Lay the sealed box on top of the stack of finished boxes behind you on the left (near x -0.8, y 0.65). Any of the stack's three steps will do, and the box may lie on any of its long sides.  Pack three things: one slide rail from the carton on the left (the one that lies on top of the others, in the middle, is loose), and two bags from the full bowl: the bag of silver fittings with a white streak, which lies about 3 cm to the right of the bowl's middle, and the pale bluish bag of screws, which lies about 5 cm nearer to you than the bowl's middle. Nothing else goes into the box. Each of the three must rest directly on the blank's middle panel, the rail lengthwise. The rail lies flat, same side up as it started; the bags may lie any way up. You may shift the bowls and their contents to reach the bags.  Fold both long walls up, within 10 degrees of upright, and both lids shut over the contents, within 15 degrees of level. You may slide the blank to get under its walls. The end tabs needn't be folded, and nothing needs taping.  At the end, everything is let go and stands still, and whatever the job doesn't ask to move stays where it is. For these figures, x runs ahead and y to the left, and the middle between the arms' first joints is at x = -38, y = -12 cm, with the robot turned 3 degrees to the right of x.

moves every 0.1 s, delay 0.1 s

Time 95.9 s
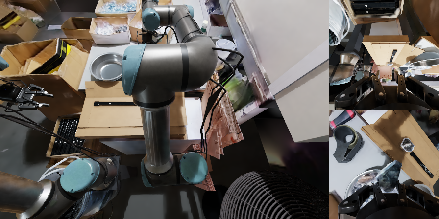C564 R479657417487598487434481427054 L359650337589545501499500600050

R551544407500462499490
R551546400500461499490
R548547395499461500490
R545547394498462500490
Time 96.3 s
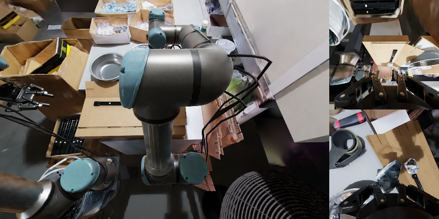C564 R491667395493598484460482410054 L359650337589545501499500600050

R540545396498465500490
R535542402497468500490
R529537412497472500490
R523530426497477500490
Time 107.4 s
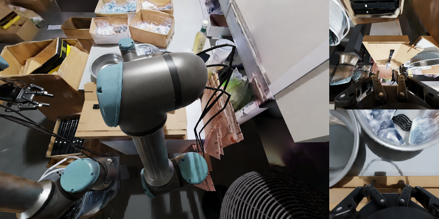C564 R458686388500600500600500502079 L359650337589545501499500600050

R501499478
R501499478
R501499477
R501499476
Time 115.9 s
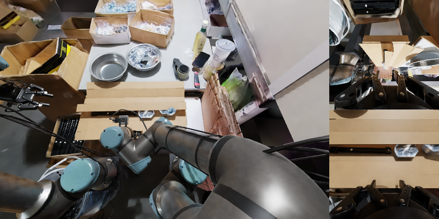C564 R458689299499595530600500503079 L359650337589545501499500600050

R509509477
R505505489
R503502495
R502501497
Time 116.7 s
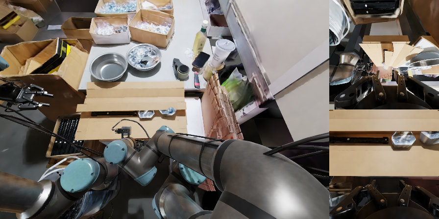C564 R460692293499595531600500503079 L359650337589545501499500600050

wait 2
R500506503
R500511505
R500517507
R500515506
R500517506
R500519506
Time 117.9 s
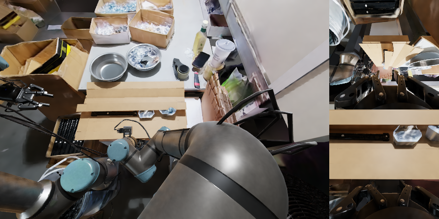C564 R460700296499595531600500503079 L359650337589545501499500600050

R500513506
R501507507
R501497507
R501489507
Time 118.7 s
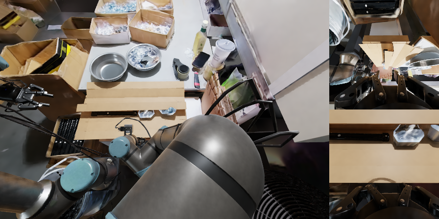C564 R460700299499595530600500503079 L359650337589545501499500600050

R499480513
R498481515
R498482516
R498484518
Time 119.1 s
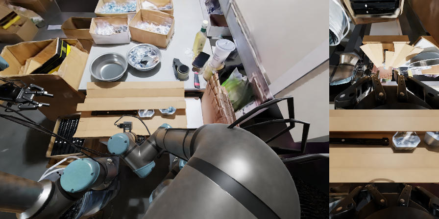C564 R460695301499595531600500503079 L359650337589545501499500600050

R498486520
R499487522
R499490523497500500500
R499493522494500500500
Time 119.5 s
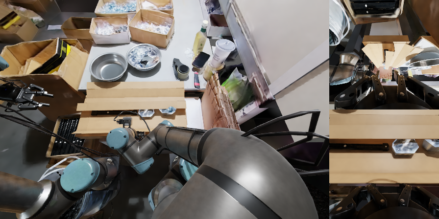C564 R460692306499595530600500503079 L359650337589545501499500600050

R499495521492500500500
R499497517492500500500
R499493516490500500500
R499488515489500500500
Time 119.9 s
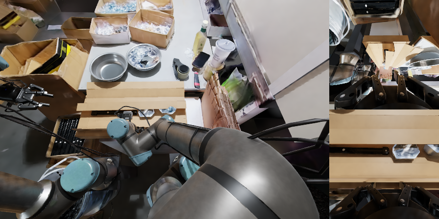C564 R460691310500597524600500503079 L359650337589545501499500600050

R499485515488500500500
R499482515488500500500
R499481516487500500500
R499481517487500500500
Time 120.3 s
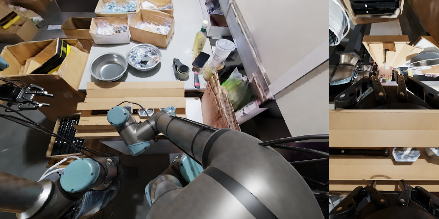C564 R460688314500599514600500503079 L359650337589545501499500600050

R499484514490500500500
R499488511493500500500
R499492507496500500500
R499495504
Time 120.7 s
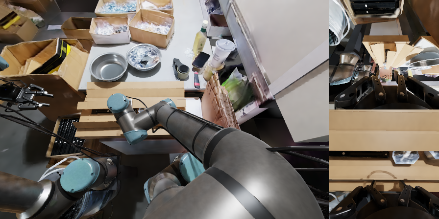C564 R459685317500600506600500503079 L359650337589545501499500600050

R499497503
R500498502
hold
hold
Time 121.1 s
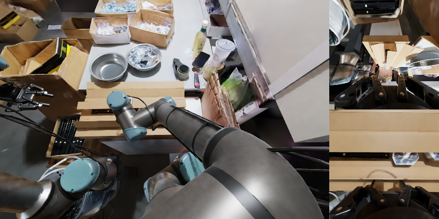C564 R459684317500600505600500503079 L359650337589545501499500600050

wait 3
R500498502497500500500
R500495504494500500500
R500492509491500500500
R499490513489500500500
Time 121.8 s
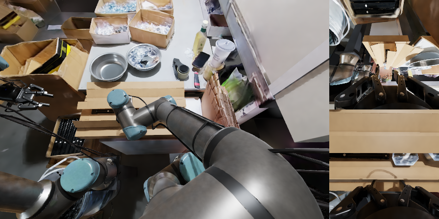C564 R459683318500600502600500503079 L359650337589545501499500600050

R499491514490500500500
R499492517490500499500
R499493519490500499500
R499494518491500499500
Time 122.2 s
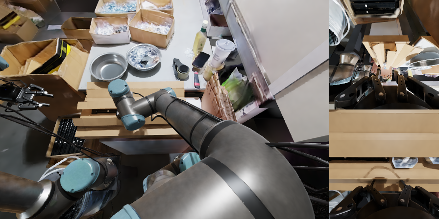C564 R459681322500600494600500503079 L359650337589545501499500600050

R499496519490500499500
R500497520490500500500
R500498519490500500500
R500500520490500500500
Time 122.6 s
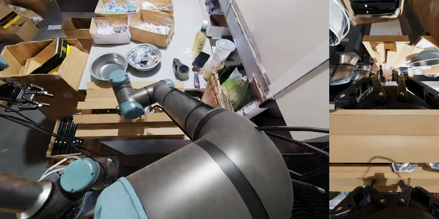C564 R459679327500599486600500503079 L359650337589545501499500600050

R499502520490500500500
R499503519491500499500
R499505519490500499500
R499507520490500499500
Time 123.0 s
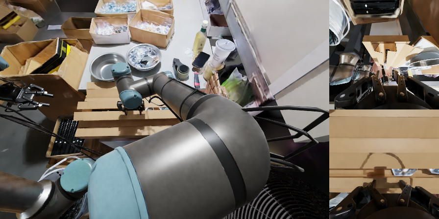C564 R459680332501598479600500503079 L359650337589545501499500600050

R499508518490500499500
R500507513493500500500
R500505508495500500500
R500504504
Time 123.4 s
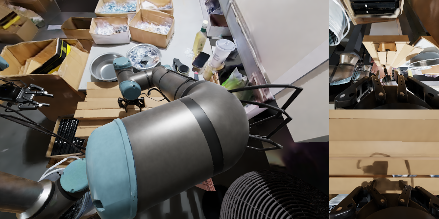C564 R459681336501596472600500503079 L359650337589545501499500600050

R500502502
R500496500
R500489500
R500484500
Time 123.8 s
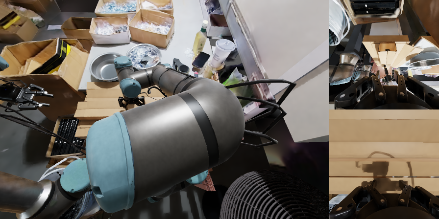C564 R459681336501596471600500503079 L359650337589545501499500600050

R500479500
R500476500
R500475500
R500475499
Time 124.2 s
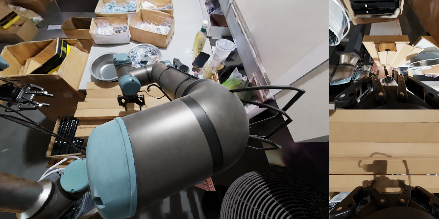C564 R459676336501596470600500503079 L359650337589545501499500600050

R499477499
R499477499
R499477500
R499476500
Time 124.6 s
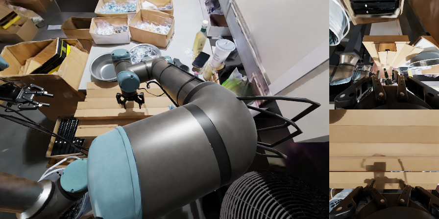C564 R459670336501596470600500503079 L359650337589545501499500600050

R500475500
R500475499
R500475499
R500475499
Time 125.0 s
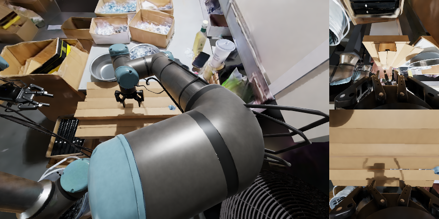C564 R459665336501596470600500503079 L359650337589545501499500600050

R500477499
R500483499
R499489500
R499494500
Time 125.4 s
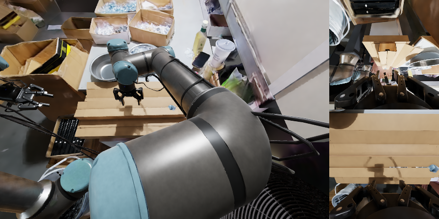C564 R459660336501596470600500503079 L359650337589545501499500600050

R499497500
hold
hold
hold
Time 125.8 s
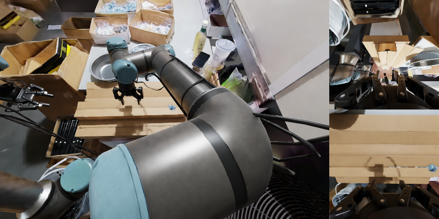C564 R459659336501596470600500503079 L359650337589545501499500600050

hold
hold
hold
hold
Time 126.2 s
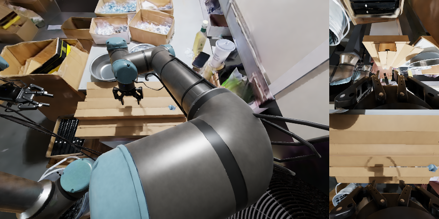C564 R459659336501596471600500503079 L359650337589545501499500600050

hold
hold
hold
hold
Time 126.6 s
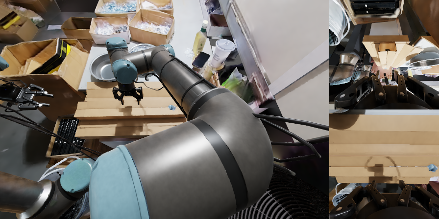C564 R459659336501596471600500503079 L359650337589545501499500600050

hold
hold
hold
hold
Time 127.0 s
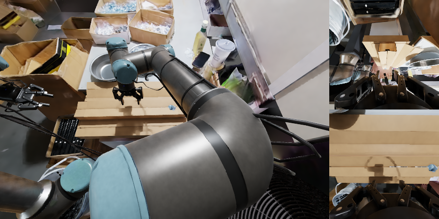C564 R459659336501596471600500503079 L359650337589545501499500600050

done
